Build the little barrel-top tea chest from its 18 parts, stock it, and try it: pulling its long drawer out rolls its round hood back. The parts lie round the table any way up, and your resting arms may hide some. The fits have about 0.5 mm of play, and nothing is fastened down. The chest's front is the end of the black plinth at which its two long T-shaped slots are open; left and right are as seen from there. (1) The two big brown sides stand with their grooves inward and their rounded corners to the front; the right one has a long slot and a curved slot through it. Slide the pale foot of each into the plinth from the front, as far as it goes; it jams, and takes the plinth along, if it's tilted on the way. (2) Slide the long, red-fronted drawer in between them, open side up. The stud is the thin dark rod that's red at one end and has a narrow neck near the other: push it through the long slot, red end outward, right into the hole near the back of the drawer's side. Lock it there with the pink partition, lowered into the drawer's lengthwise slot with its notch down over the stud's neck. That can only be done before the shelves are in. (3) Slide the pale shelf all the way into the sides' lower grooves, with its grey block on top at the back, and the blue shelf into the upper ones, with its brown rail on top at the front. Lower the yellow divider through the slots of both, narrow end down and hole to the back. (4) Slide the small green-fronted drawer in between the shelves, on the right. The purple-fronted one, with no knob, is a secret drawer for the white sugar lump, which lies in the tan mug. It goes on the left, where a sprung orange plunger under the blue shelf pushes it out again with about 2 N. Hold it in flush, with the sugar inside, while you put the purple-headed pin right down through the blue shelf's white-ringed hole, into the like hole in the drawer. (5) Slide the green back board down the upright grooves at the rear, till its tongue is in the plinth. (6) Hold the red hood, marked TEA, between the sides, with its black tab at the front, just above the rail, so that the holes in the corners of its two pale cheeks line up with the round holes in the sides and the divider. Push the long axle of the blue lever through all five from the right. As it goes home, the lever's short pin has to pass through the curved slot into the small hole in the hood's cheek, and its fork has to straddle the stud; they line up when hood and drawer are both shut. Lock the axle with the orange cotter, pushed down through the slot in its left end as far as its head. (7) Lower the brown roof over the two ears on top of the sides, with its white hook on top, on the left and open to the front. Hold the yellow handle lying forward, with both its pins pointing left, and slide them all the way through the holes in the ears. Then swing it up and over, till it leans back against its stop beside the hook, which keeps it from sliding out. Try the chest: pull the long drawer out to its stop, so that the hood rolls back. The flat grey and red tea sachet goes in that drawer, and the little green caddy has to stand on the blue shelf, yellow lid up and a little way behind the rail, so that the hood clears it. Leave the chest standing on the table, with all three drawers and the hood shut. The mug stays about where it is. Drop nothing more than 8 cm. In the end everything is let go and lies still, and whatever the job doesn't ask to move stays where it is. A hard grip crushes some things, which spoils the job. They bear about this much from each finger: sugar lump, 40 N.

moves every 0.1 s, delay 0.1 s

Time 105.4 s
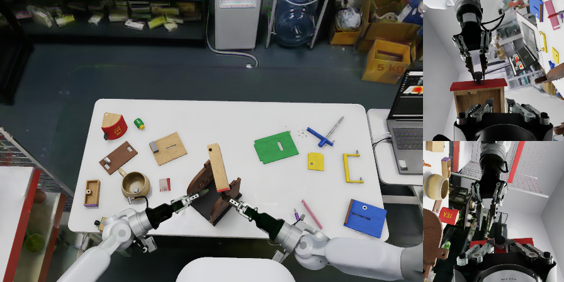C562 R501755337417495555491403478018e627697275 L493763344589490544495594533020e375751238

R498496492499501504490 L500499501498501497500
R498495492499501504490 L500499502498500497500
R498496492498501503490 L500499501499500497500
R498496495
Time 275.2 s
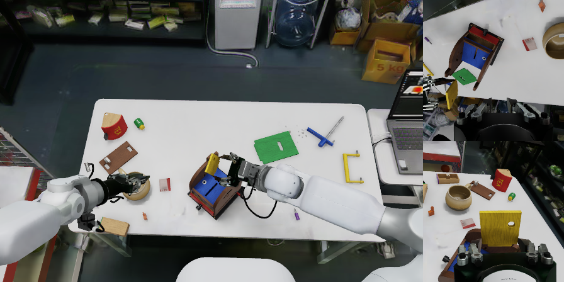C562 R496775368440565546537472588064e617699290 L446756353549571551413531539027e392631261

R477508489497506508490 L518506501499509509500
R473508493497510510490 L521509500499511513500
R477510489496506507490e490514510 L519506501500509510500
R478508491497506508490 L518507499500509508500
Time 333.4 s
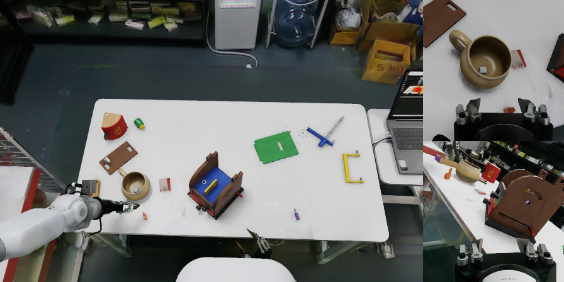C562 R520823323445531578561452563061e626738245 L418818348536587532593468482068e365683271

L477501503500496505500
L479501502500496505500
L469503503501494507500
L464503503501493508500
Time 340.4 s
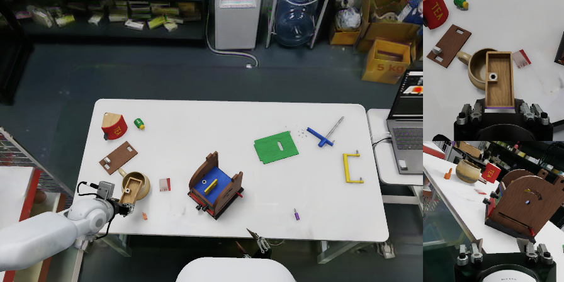C562 R520823323445531578561452563061e626738245 L422804346511591540595502468048e365676268

L538501491499509499490
L524501495500506500490
L524504495500506500490
L531507495499508500490
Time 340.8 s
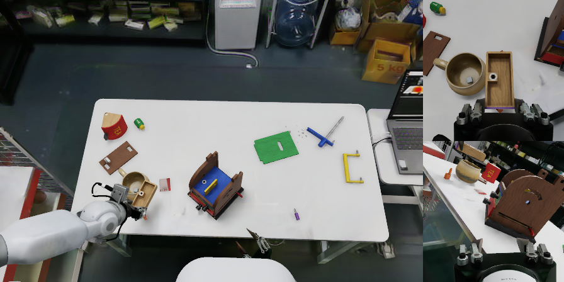C562 R520823323445531578561452563061e626738245 L433804343515591539592502460048e368674274

L537508494499510500490
L524506496500506500490
R493494506497500498500 L522510496499506500490
R487489511494500495500 L528514497498508500490
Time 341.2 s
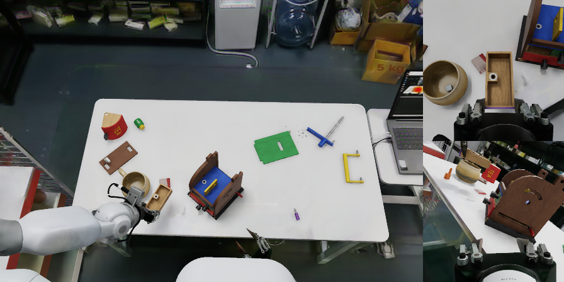C562 R520823323445533577561452563061e626738246 L445807341519591536587501450048e374674284

R484480516494500495500 L531515498499509500490
R488484512496500497500 L521511499499506500490
R490486510497500498500 L516511499499505501490
R492491508497500497500 L515512501499505501490
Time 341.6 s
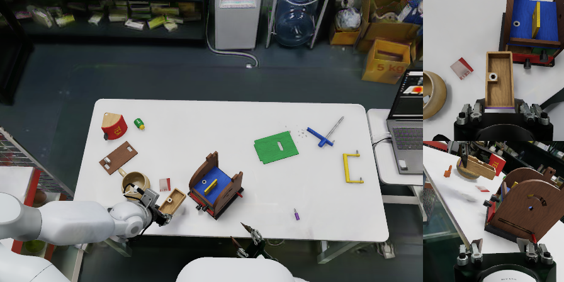C562 R515819327448543574558454567061e626736248 L455812340523592533581501442048e381675294

R491488509498500498500 L514511500499505500490
R492491507498500499500 L511509500500504500490
R493492506498500499500 L508507500
R495494505 L507506500499502500490
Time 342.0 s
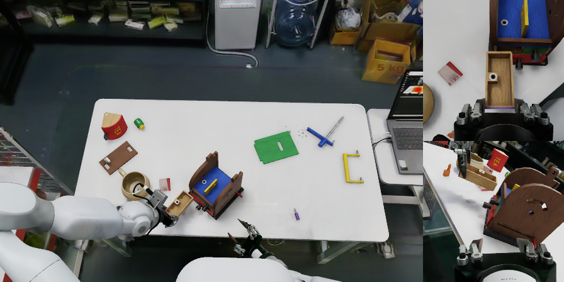C562 R513817330450548572556455569061e626736250 L460816339524592530577500437048e385677300

R495494504499500499500 L506505501499502500490
R496496504 L505505502500502500490
R495494504499500500500 L505505500
R496495504498500499500 L505504500500502500490
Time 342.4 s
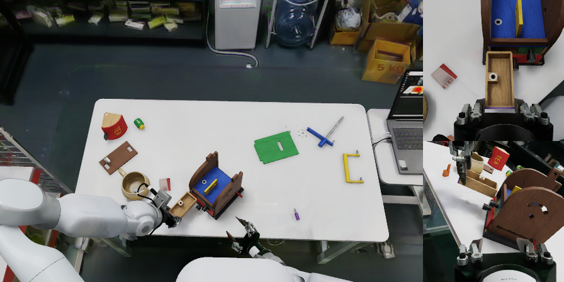C562 R511816331451550571556455570061e625737251 L463818339525592529576500434048e388679303

R497495503 L504503501
R498495503 L501501502
R499499501
hold
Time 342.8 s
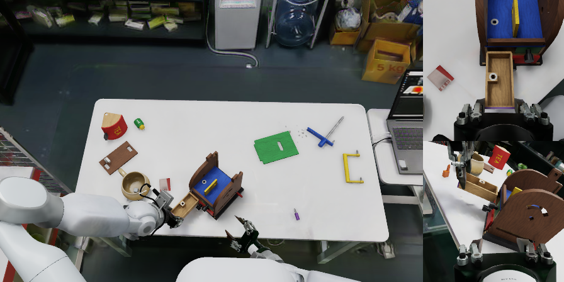C562 R510814332451552570555456571061e625737252 L464819339526592529574500433048e389679304

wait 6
L501501499
L503501498
L504501499
L505500501
L505500503
L504501504
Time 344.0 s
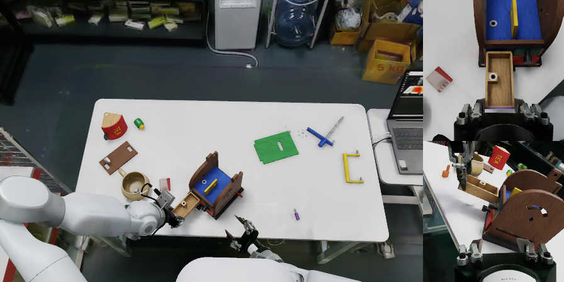C562 R510814332451552570555456571061e625737252 L465819340526592529574500433048e390680305

L504501503
L504501503
L504500504
L504500505
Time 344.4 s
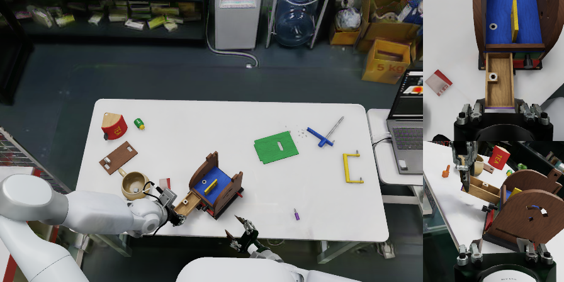C562 R510814332451552570555456571061e625737252 L467819341525592529574500433048e391680306

L504500503
L502500501
hold
hold
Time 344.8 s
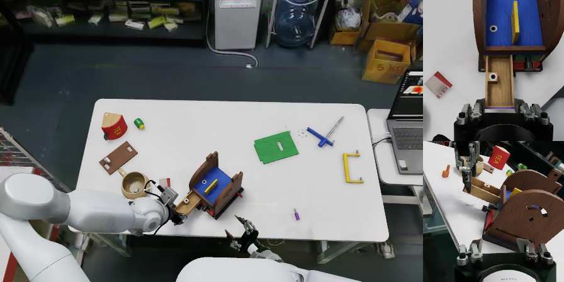C562 R510814332451552570555456571061e625737252 L467819342526592528574500433048e392680307

L506499506
L511499511
L510499511
L508499509
L507500509
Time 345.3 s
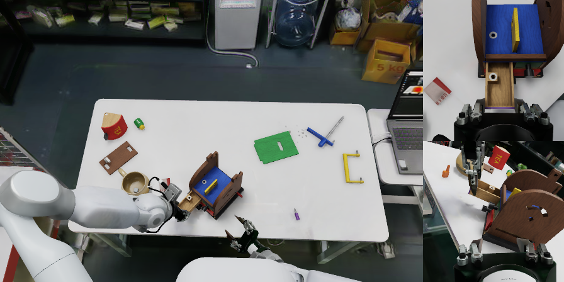C562 R510814332451552570555456571061e625737252 L470819345525592528575500433048e394680308

L507500508
L507499507
L505499505
L504500504
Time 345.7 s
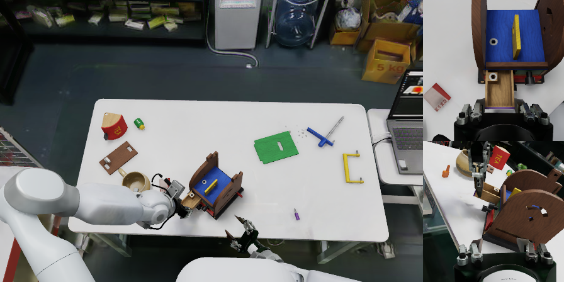C562 R510814332451552570555456571061e625737252 L472819347525592528575500433048e396681310

L504500504
L505499505
L504499504
L503500503
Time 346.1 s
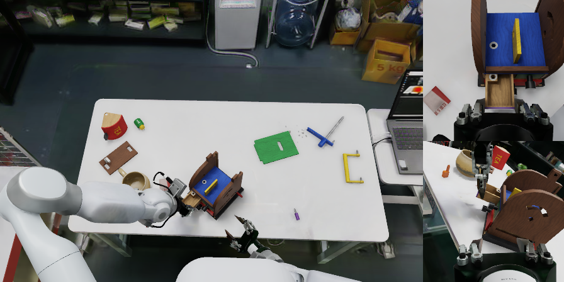C562 R510814332451552570555456571061e625737252 L474819349525592528574500433048e397681311

L502500502
hold
hold
hold
L501499500500500500514
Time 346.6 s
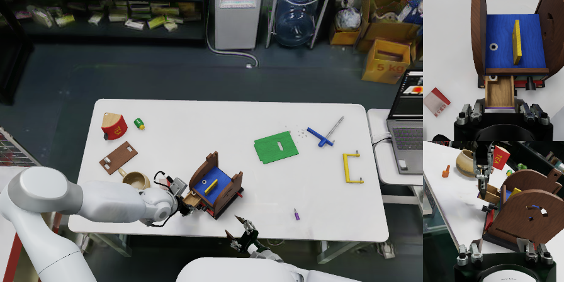C562 R510814332451552570555456571061e625737252 L474819349525592529574500433048e398681311

L501499500500500500510
L501500500500500500508
hold
hold
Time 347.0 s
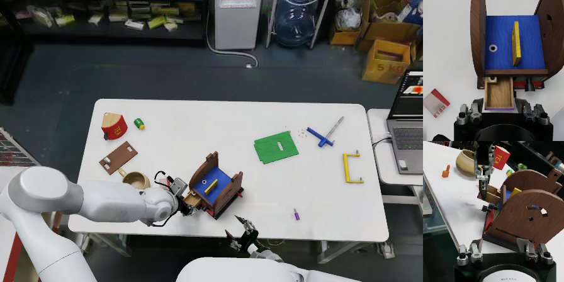C562 R510814332451552570555456571061e625737252 L474819349526592529574500433057e398681311

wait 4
L499498499
L498495498
L498492498
L497492498
L495486495
L493481493
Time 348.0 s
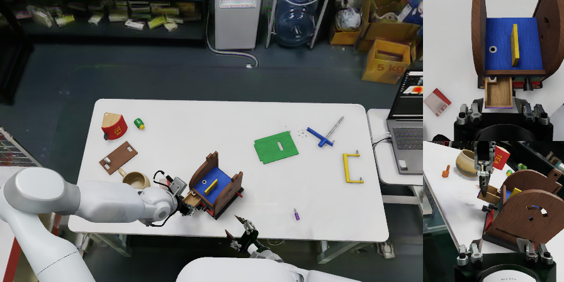C562 R510814332451552570555456571061e625737252 L474816349526592529574500433057e396679309

L494478493
L494478493
L496486496
L498495499
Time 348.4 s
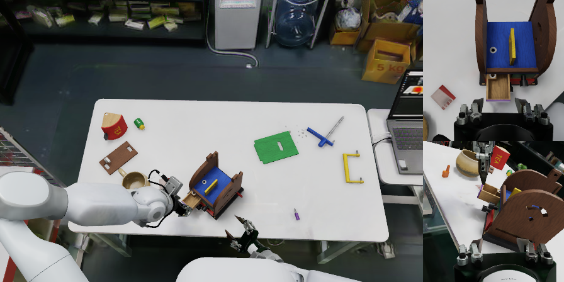C562 R510814332451552570555456571061e625737252 L472808346526592529574500433057e392674305

hold
hold
L485499505498505503468
L472499511497510505468
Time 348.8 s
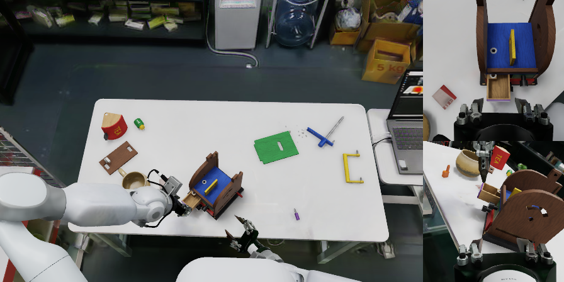C562 R510814332451552570555456571061e625737252 L470808345525593525571499430048e392672304

L470497519499507505478
L470498517498507506494
L468498516497510506500
L471498517498508505500e515482504
